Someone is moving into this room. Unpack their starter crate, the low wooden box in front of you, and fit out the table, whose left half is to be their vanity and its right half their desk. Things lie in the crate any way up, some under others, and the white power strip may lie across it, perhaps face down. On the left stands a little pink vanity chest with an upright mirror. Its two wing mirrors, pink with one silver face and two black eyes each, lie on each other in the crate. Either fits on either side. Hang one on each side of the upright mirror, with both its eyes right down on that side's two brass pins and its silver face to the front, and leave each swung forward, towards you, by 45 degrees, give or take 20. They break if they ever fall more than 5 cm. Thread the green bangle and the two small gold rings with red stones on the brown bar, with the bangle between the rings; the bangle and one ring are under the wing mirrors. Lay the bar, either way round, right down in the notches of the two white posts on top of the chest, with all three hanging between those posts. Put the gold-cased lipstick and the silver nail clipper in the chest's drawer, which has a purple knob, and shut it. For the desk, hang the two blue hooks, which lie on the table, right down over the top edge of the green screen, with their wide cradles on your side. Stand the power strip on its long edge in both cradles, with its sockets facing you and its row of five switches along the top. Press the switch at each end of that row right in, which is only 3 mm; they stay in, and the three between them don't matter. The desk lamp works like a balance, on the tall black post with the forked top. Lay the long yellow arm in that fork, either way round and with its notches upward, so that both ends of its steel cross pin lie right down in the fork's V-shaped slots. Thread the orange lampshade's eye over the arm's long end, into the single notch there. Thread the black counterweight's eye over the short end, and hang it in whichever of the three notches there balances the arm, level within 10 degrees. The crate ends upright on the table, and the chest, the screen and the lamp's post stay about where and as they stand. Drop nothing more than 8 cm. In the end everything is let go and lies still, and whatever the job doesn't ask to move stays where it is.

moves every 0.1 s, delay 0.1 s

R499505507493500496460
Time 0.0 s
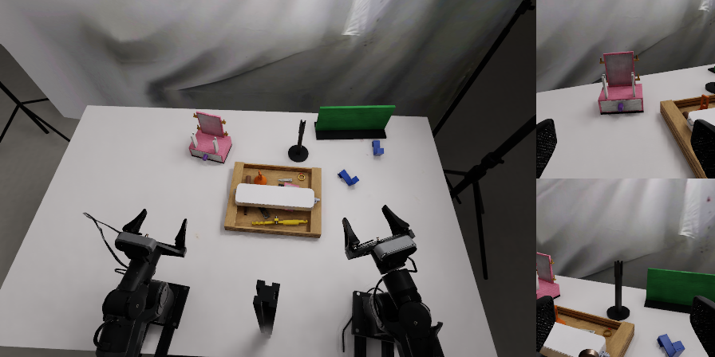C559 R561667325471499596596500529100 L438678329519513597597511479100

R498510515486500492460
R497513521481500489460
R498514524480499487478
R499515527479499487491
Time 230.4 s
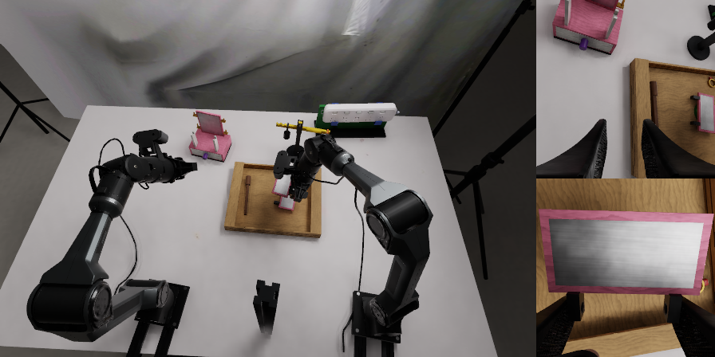C559 R524704364481598507527498596072 L448672362533577555594467489025

R475462509508502513490 L537491512498509485500
R472459509509502514490 L538491513498509485500
R471458509510503515490 L540490513498509484500
R472460508509503515490 L538490512497509485500
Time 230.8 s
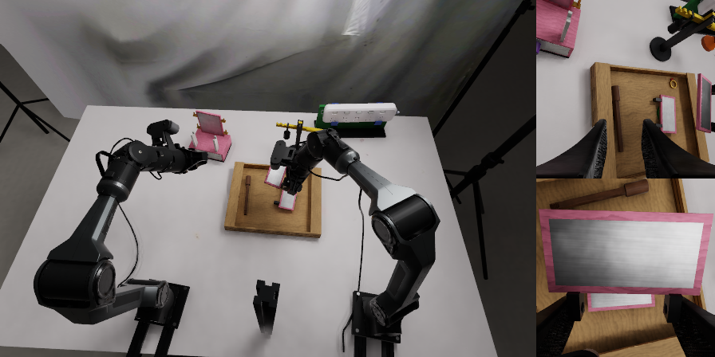C559 R517695367469594515530495595072 L459670367549572549586452483025

R470458507509502516490 L539490512497509484500
R469456508509502516490 L540490512497509484500
R471458507509502515490 L537490510498509485500
R479468504507502510490 L537490510498509484500
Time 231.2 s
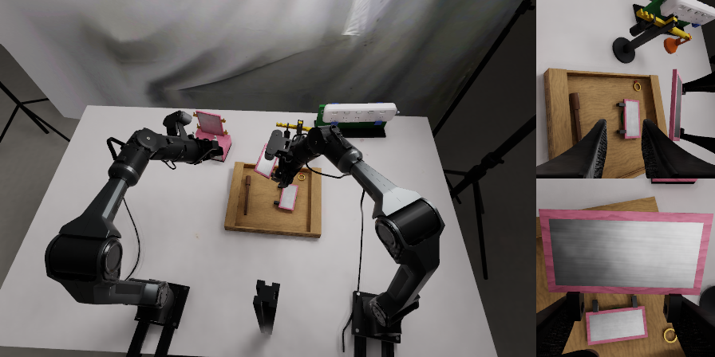C559 R509685370457587523533492594072 L470668372564564542576438479025

R488479502505501506490 L536490509498509485500
R493486501503501504490 L535491508498509486500
R495488501503500503490 L527493504499507489500
R495488501503500503490 L522494502499506490500
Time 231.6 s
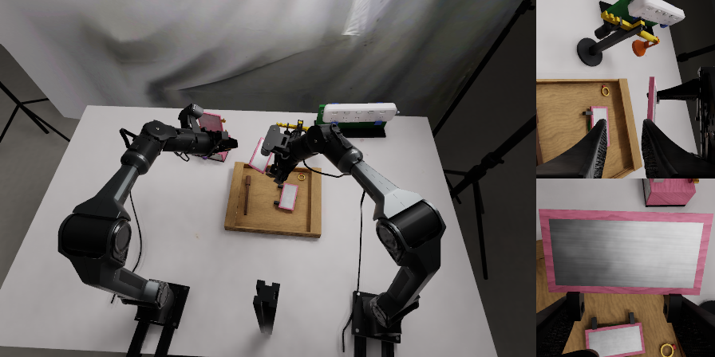C559 R506681371453584525535491593072 L480666377575555536564428476025

R495489501503500503490 L520495501499506491500
R496490501503500502490 L520495501499506492500
R497493500 L518495500499506493500
R498496500 L516495499499505493500
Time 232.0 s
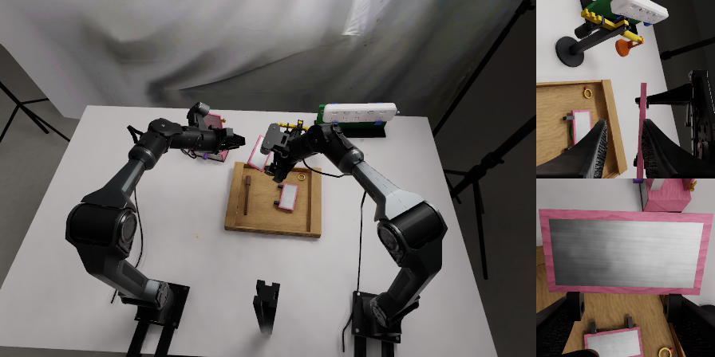C559 R505679371451583527535490593072 L485666379581550532558422475025

L515495498500505494500
L514495498500504494500
L514495498500504494500
L512495498500504495500
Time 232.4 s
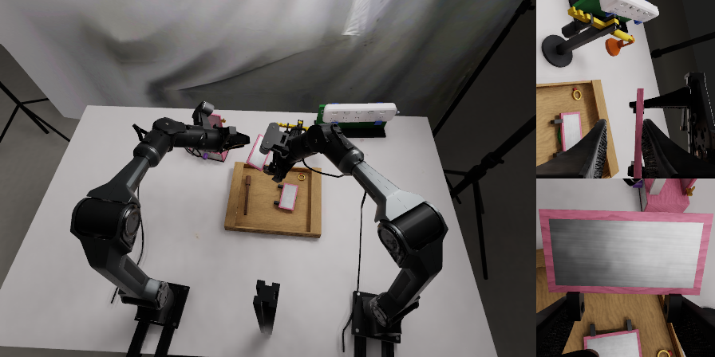C559 R505678371451582528535489593072 L488666380584546529553419474025

L510495497500504496500
L508495495500503497500
L506495495500503498500
L506495495500502498500
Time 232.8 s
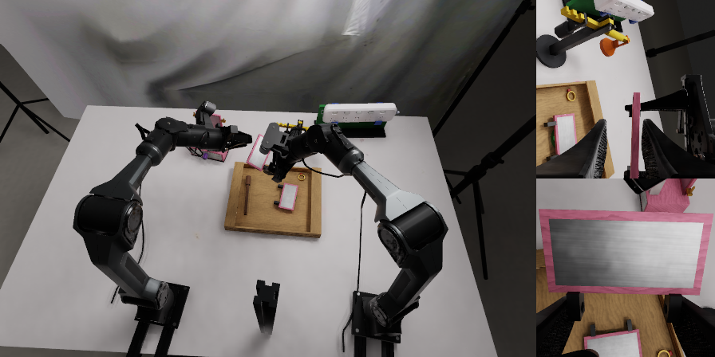C559 R505678371451582528535489593072 L490666380585544528551418474025

L506495495500502498500
L505495495
L504496495
L503497497
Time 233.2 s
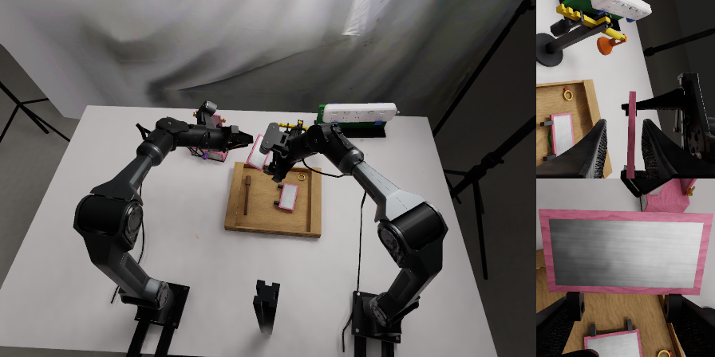C559 R505678371451582528535489593072 L491666379586543527550418473025

L502497498
L500498499
hold
hold
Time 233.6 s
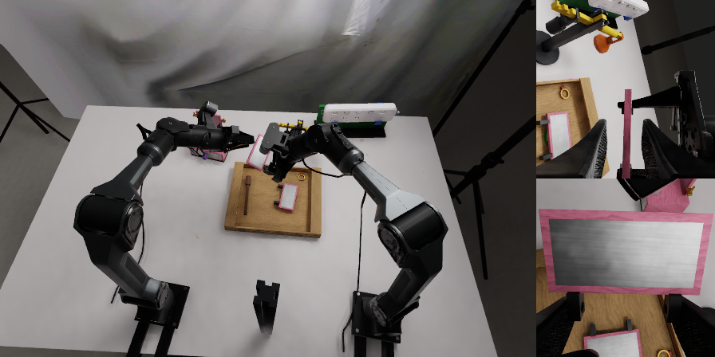C559 R505678371451582528535489593072 L491665379587543526549417473025

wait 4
L508504503500501499500
L515506505500501498500
L519508507501501498500
L518509508500500498500
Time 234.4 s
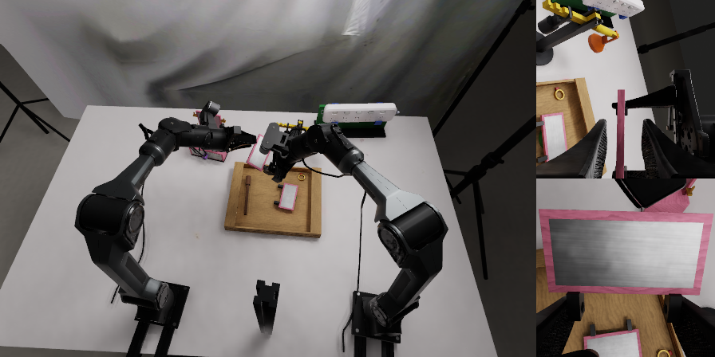C559 R505678371451582528535489593072 L494665379588541525547416472025

L513508509
L510508509
L508507508
L508507507
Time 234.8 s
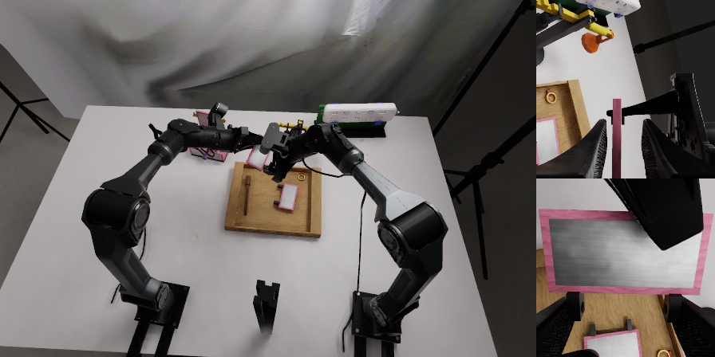C559 R505678371451582528535489593072 L498667380589539524545416471025

L508507507
L509508507
L507507507
L505506506
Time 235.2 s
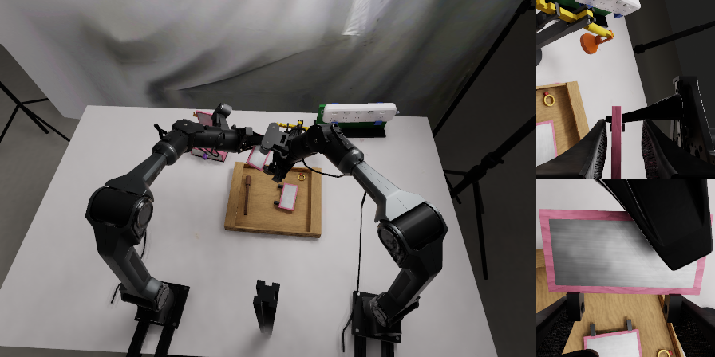C559 R505678371451582528535489593072 L501668380589539524545416471025

L502505505
L501504505
L501504505
L501504505
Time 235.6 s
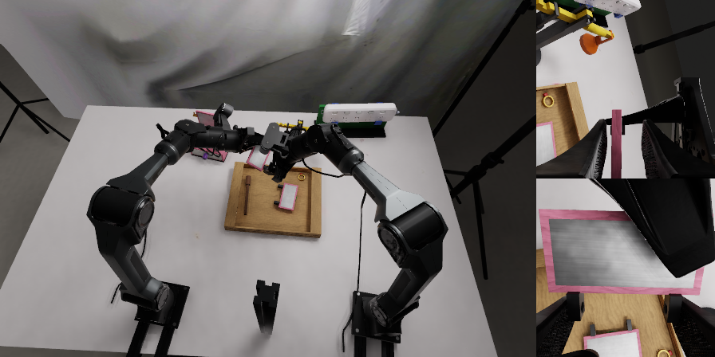C559 R505678371451582528535489593072 L501669381589539524545416471025

L501504504
L501502502
hold
hold
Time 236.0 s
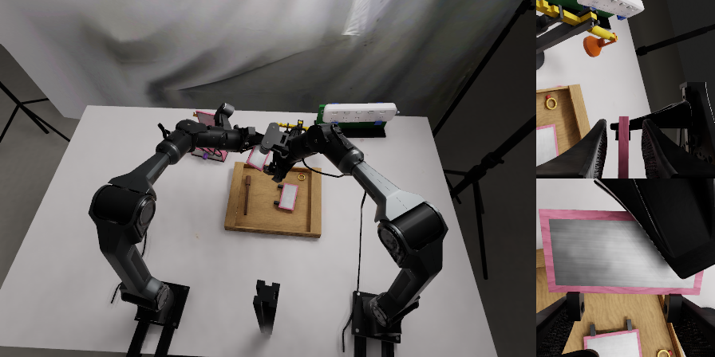C559 R505678371451582528535489593072 L502670382588540525546416472025

L500500500500500500476
L500500500500500500476
L500501500500500500490
hold
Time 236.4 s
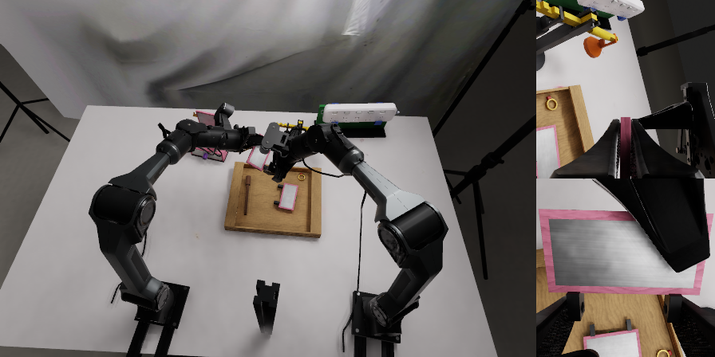C559 R505678371451582528535489593072 L502670382588540525546416472006

hold
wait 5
R500500500500500500514
R500501500500500500514
R500501500499500500511
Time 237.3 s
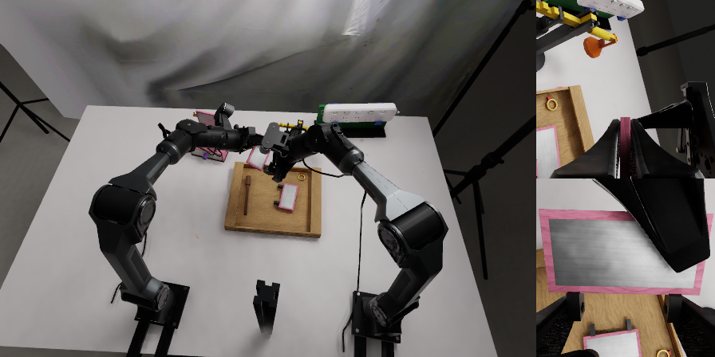C559 R505678371451582528535489593078 L502669382588540525546416471006

hold
hold
hold
R503499498
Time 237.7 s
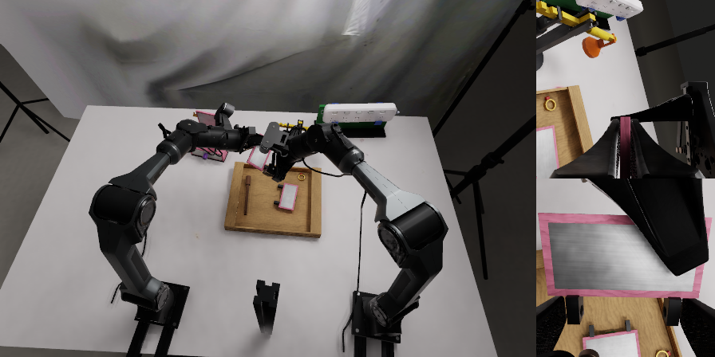C559 R505678371451582528535489593084 L502669382588540525546416471006

R505495497
R513483493
R519471490
R520469491
R516475493 L496506500504505506496
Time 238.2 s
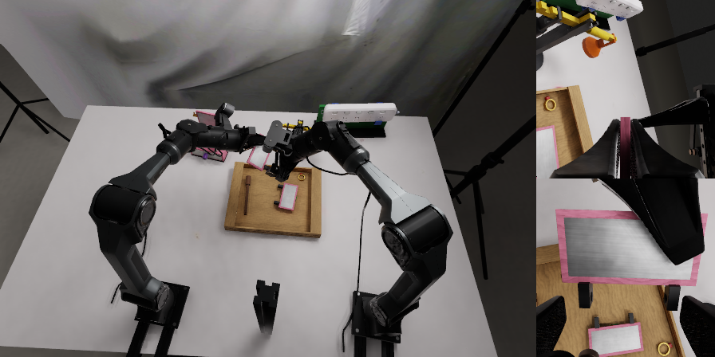C559 R508673369451583527534490594084 L502669382588540525546416471006

R512484495 L493512500507509511496
R510489496 L492515499510513516496
R510489497 L491514499512514518496
R519488495500509501500 L490513500512514518496
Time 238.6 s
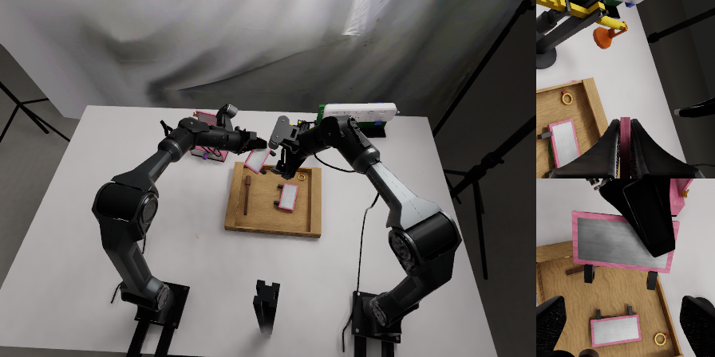C559 R510668367451583527534490594084 L501674381585548520552424462006

R529487493499516503500 L490513501512515518496
R539492491499522503500 L490513501512515519496
R544498493499524503500 L490513501512515519496
R546504494499524502500 L490513501511515519496
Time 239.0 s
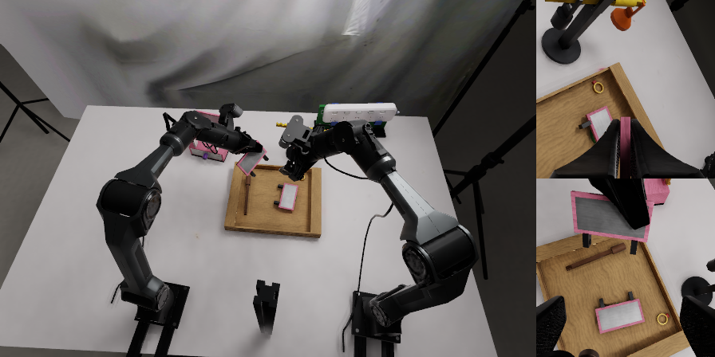C559 R519665364453582533548492587084 L497679382577562515559440445006

R547506494499524502500 L492512501511515518496
R533504497499517502500 L495508500508511513496
R533505496500517502500 L494507501508511513496
R537507495500519502500 L493508502508512514496
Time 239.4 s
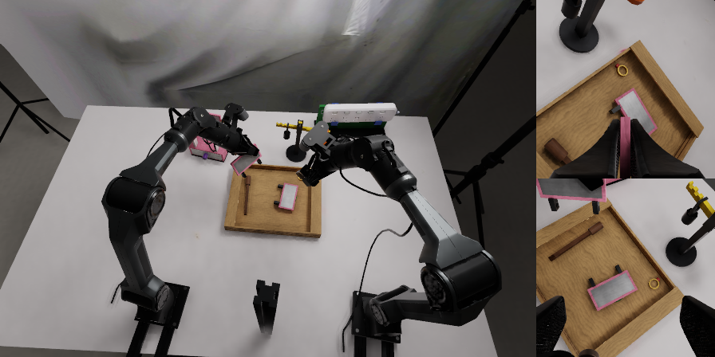C559 R531666360460582541567495574084 L494683382567573512559457432006

R532506496500516501500 L495506502507510511496
R534508495500517501500 L494507502507510512496
R538509494500518501500 L493507503508511514496
R532508495500515501500 L494505503507510512496
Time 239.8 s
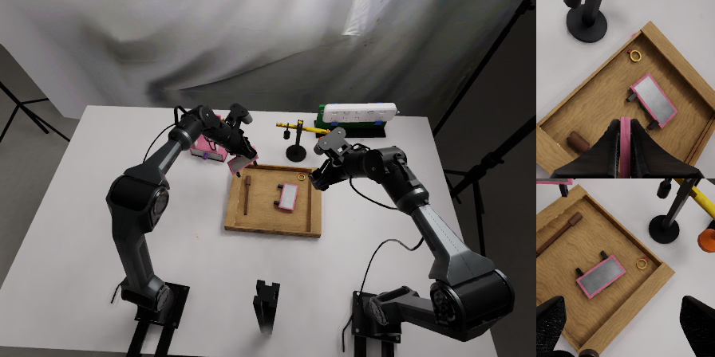C559 R541669358467582547579497561084 L492687383559580510556469423006

R534508494501516501500 L494505503508511513496
R537510492501519502500 L493507503508512515496
R531508494501516502500 L494505503507510512496
R531508494501516501500 L494505504507510512496
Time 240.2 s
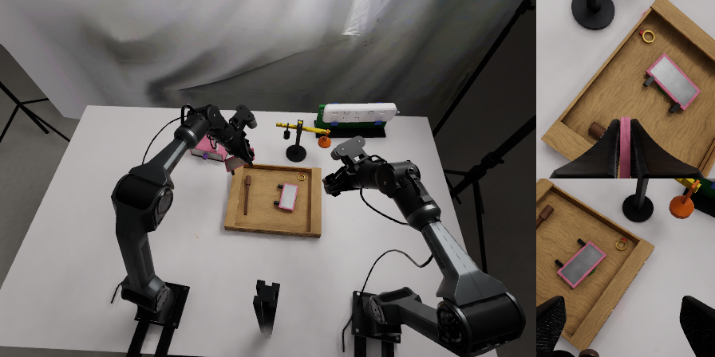C559 R551672354475582551589499545084 L490690384548587510550483415006

R530508494501515501500 L494504505507509512496
R531508493501515501500 L494503505507509512496
R522506495501511500500 L496501504505507508496
R519505496501509500500 L496501503504506507496
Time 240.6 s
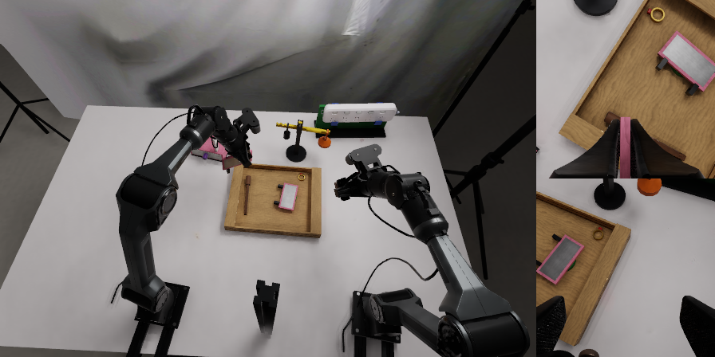C559 R560675352482582555595501531084 L488692384538592511543493410006

R517505497501508500500 L497500504504505507496
R517504497501508500500 L497500504504505507496
R515504497501507500500 L498499503504505506496
R514503497501506500500 L498499503504504505496
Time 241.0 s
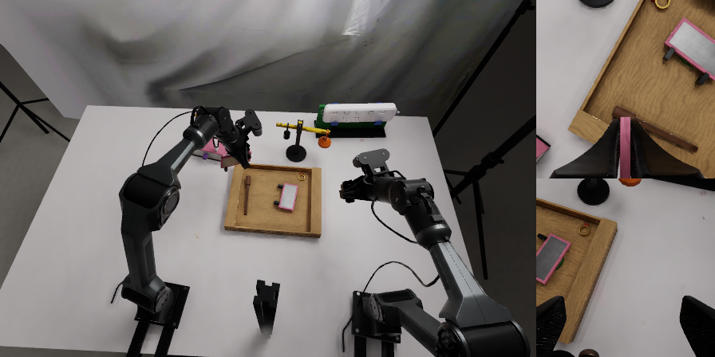C559 R564676350486582556597501523084 L487693385533594512538499408006

R513503498501506500500 L498499503503504504496
R512503498501506499500 L498499504503504504496
R512503498502506499500 L498499504503504504496
R511502498502505499500 L498498503503503504496
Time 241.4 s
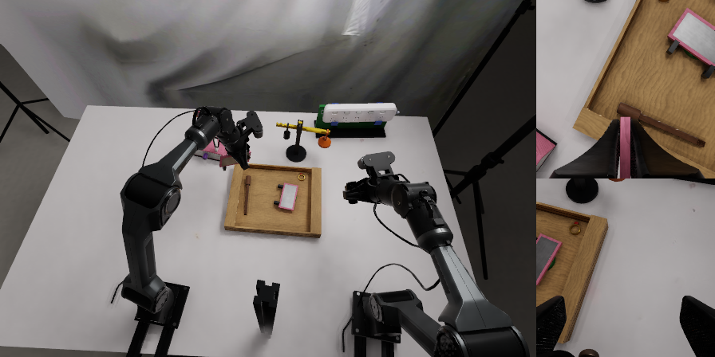C559 R567677349489582556599502517084 L487694385530594513535502406006

R508502499501503500500 L499497502503502503496
R506501500 L500496502502502502496
R504500500 L500496502
R502500500 L500496502
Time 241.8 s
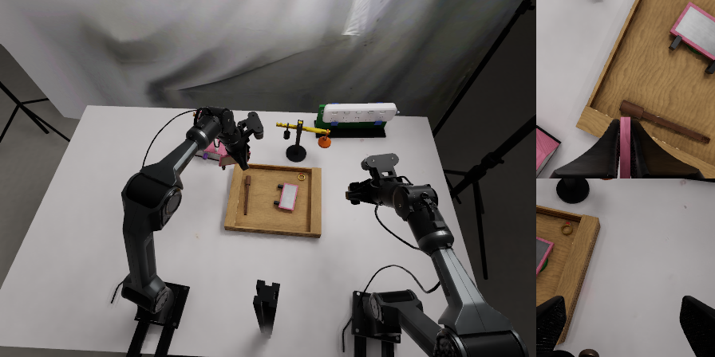C559 R569678349491582557599501514084 L487694385528595514533504406006

R502500500 L500497502
R502500500 L500498501
hold
hold
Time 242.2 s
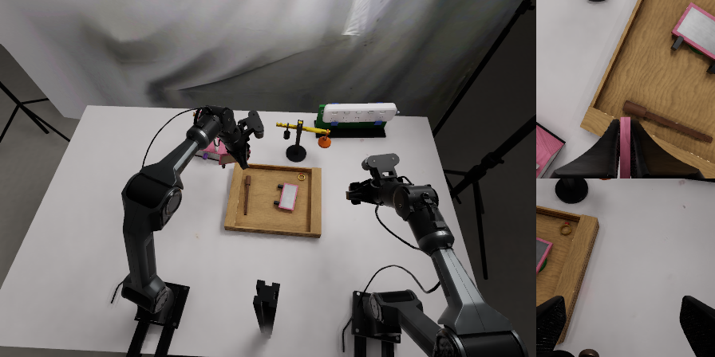C559 R569678349491582557599501514084 L487694386528595515533505406006

hold
hold
R513505495501507500500 L497503502503504506496
R527511490500514500500 L494506504505508511496
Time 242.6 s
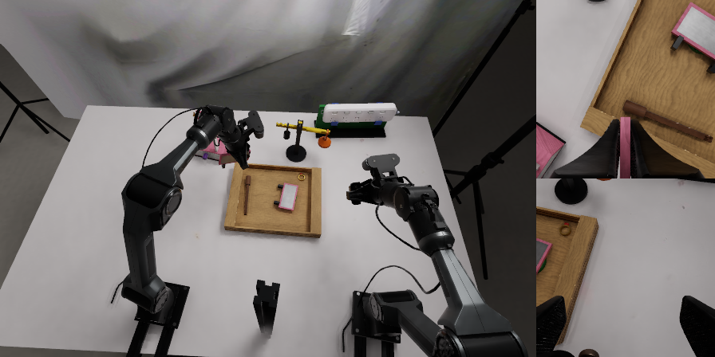C559 R570678349491581558599501513084 L487694386527595515532506405006

R525510490500514501500 L495506504505508510496
R515505495500508500500 L494507506505509512496
R506501499500503500500 L493508508506510515496
R503500500 L491508509507512518496
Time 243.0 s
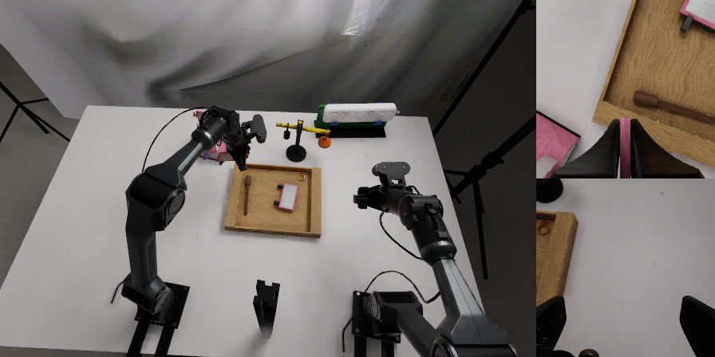C559 R575681346497581558600502501084 L485696387517597518521514403006

R502500500 L490508510508513519496
L490508510507514519496
L490507511507514519496
L491506512508514519496
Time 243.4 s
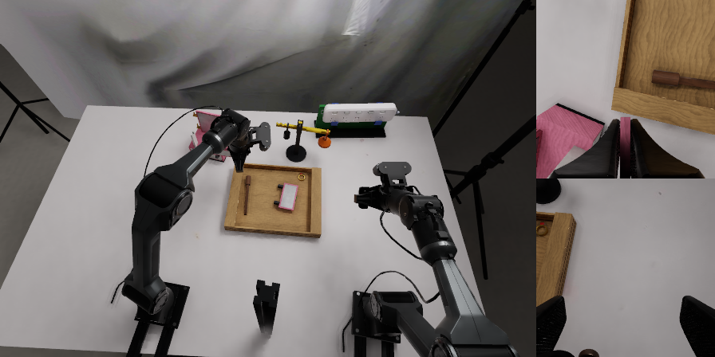C559 R576681346498581558600502501084 L482698390501597525502525403006

L491505513508514519496
L492505514508514519496
L493506514507514519496
L494506515507514519496
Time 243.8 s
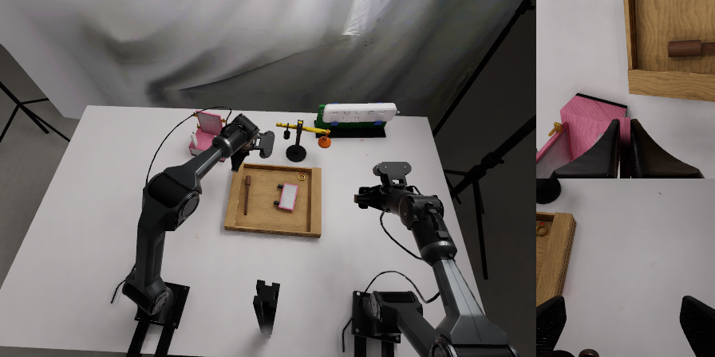C559 R576681346498581558600502501084 L480700394485593534480531407006

L494505515507514519496
L494504516507514519496
L494504516507514520495
L493505516507515520496
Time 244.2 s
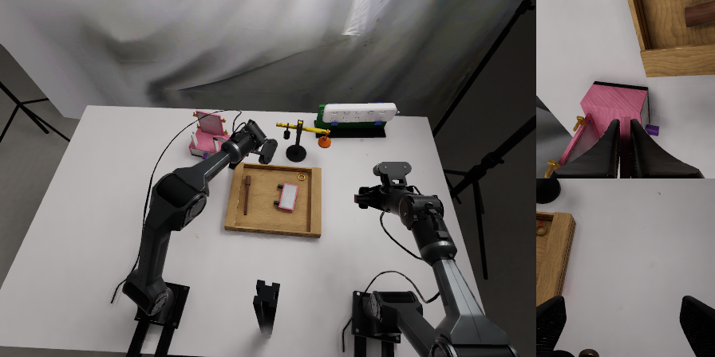C559 R576681346498581558600502501084 L478701398472585544459531414006

L493506515506515520495
L493507515505515520496
L494507515505514521496
L494507516505515521496
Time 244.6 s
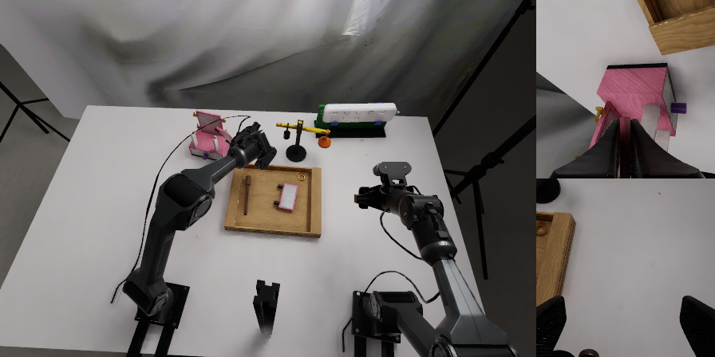C559 R576681346498581558600502501084 L476702403463575555440526424006

L494507517505515521496
L493507517504514519496
L493507516503513517496
L493506513502511514496
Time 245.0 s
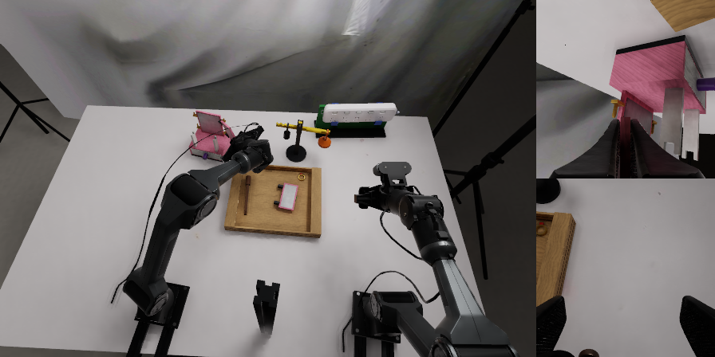C559 R576681346498581558600502501084 L475704409458562566424516437006

L493506511502508512495
L494506509501507510496
L492507508501506509496
L492507508500506508495
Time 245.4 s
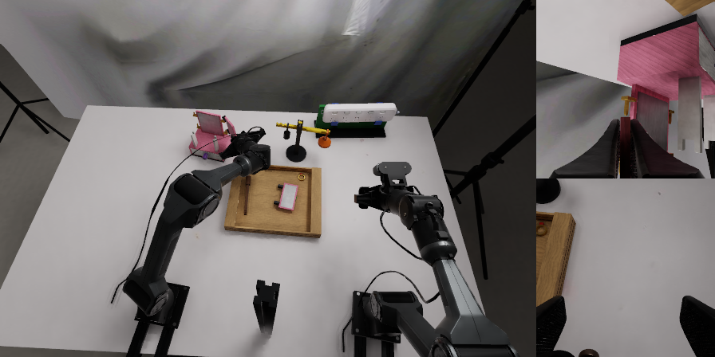C559 R576681346498581558600502501084 L474705412457555572417508445006

L491507508500505508496
L492506507500504507496
L494505504500503505495
L495505501500502503496
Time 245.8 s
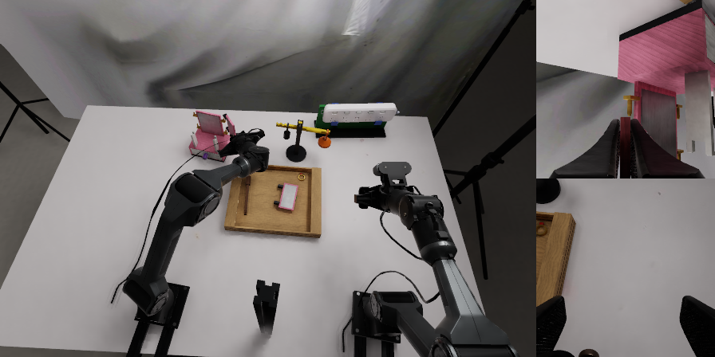C559 R576681346498581558600502501084 L473706415457551575414503449006

L496504500
L496504500
L496504500
L496503500
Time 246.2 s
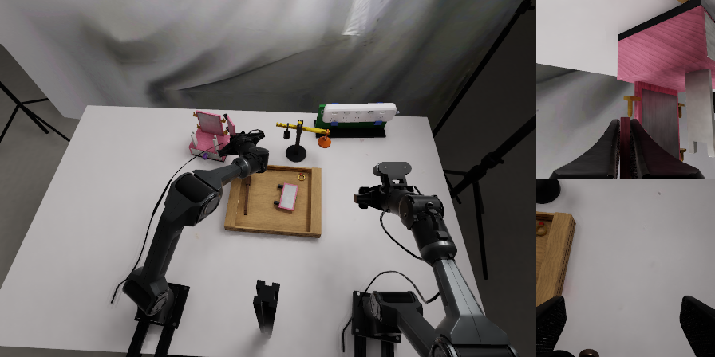C559 R576681346498581558600502501084 L473707415458550576413501451006

L497502500
hold
hold
hold
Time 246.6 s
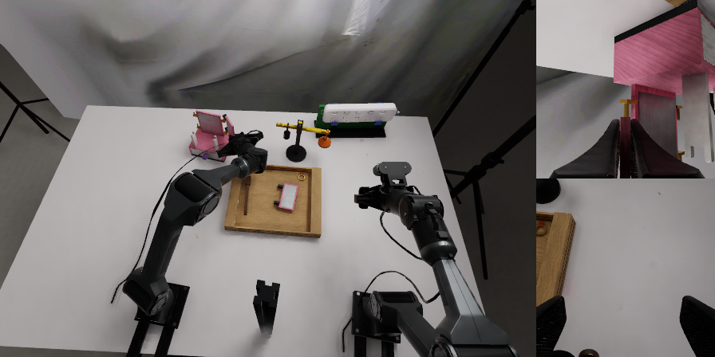C559 R576681346498581558600502501084 L472707415458550575413501451006

hold
L498501502
L496502503
L495503505
L494504506500499500496
L496503504
L499501503
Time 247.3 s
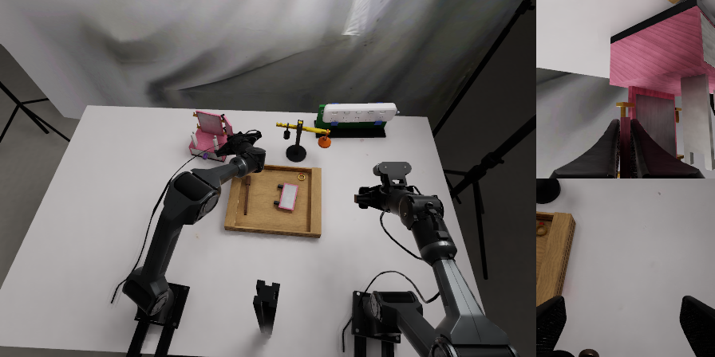C559 R576681346498581558600502501084 L470709416457550575413500450006

L501498502
L502497502
L502497502
L502497502
L501497502
L501497502
L501498501
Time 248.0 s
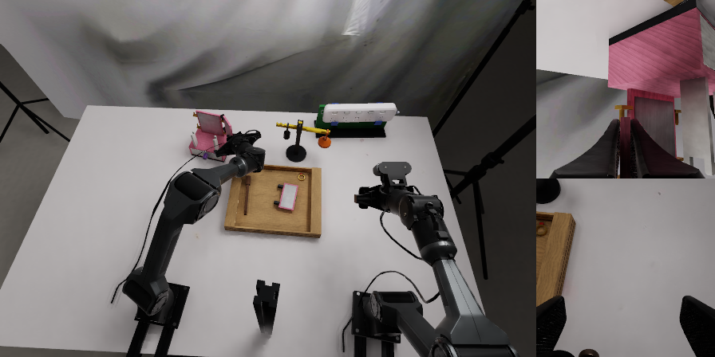C559 R576681346498581558600502501084 L470709417457550575413500450006

hold
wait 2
L499503500
L499505500
L499504500
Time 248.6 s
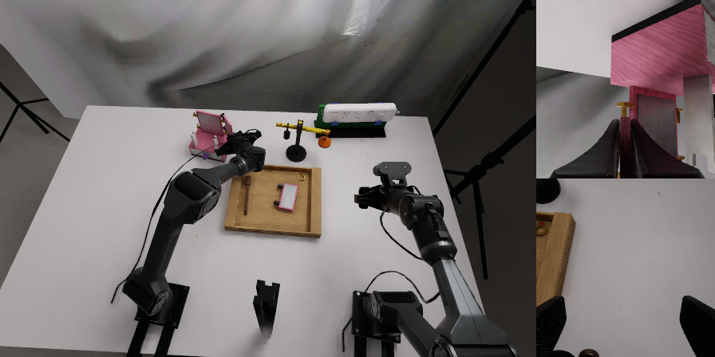C559 R576681346498581558600502501084 L470708417457550575413501450006

L499503500
L500504500
L500505500
L500506500
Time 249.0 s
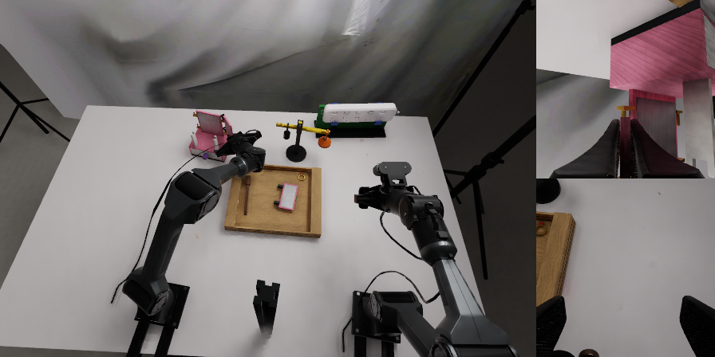C559 R576681346498581558600502501084 L470709417457550575413501450006

L500507500
L500507500
L500508500
L500506500
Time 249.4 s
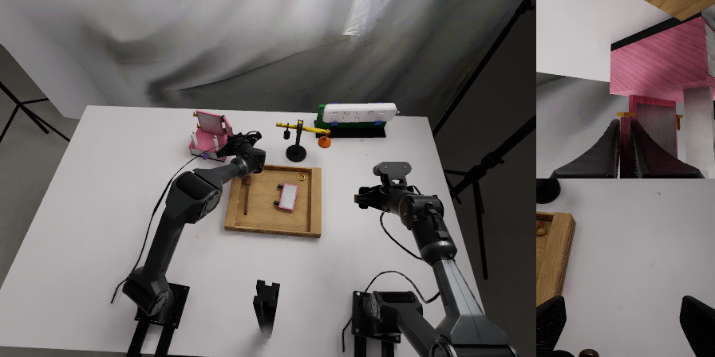C559 R576681346498581558600502501084 L470711417457550575414501450006

L500504500
L500503499
L499502499
hold
L500502499
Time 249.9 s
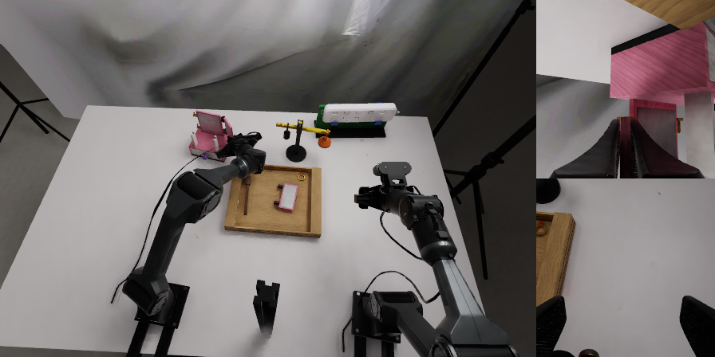C559 R576681346498581558600502501084 L470712417457550575414501450006

L499502499
L499502499
hold
hold
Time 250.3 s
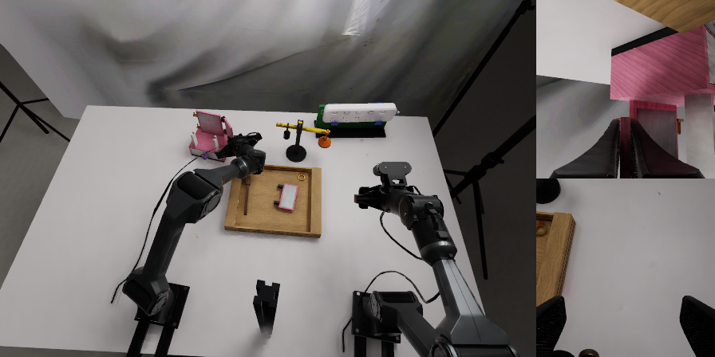C559 R576681346498581558600502501084 L470712417457550575413501450006

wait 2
L499501500
L500503500
L500504500
L500505500
L500504500
L500503500
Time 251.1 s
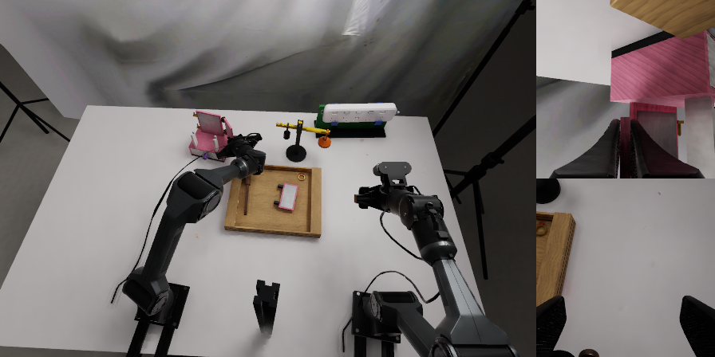C559 R576681346498581558600502501084 L470713417457550575413501450006

L500503500
L500502500
L500502500499500500518
L500501500499500500518
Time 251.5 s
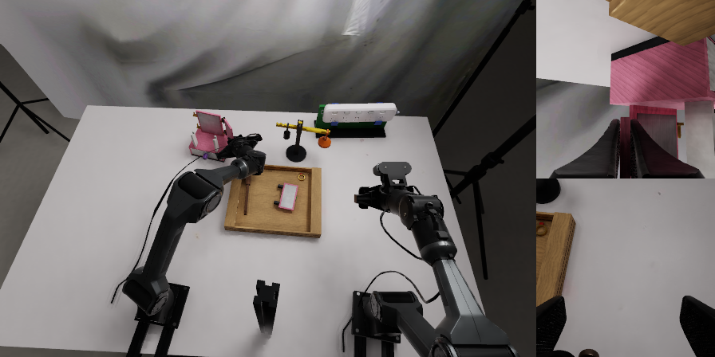C559 R576681346498581558600502501084 L470713417457550575413501450008

L500500500500500500512
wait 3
L502498497
L505496494
L511490483
L516482473
